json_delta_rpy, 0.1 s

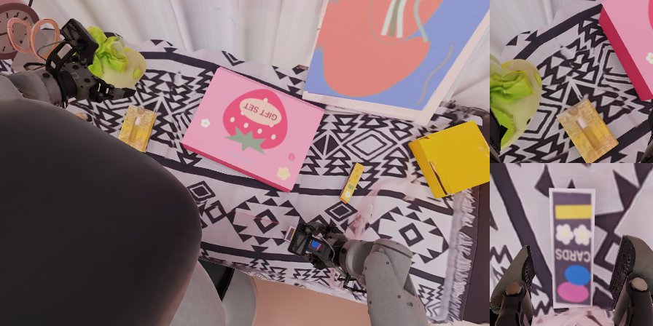R 272 -239 55, -6 52 -85, 99 13 1, 67. L 356 335 251, 78 -24 -57, -29 -96 2, 121. Camera 182 -94 1009, 18 10 -98, 52 -86 1

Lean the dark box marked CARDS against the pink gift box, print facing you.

{"right": {"position": {"x": -0.4, "y": 0.9, "z": -8.9}, "grip": 0.55}}
